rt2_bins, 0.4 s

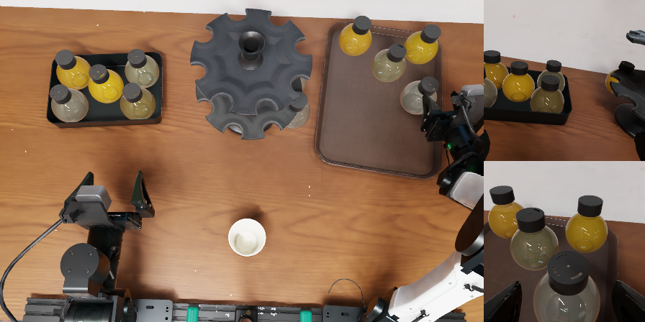R 468 -403 128, 96 13 -24, 13 -99 0, 60. L 243 252 193, 100 1 -8, 2 -99 16, 93. Camera 37 26 905, 33 0 -94, 3 -100 2

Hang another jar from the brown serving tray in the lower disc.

0 133 129 127 128 127 128 93 128 128 128 128 128 128 2
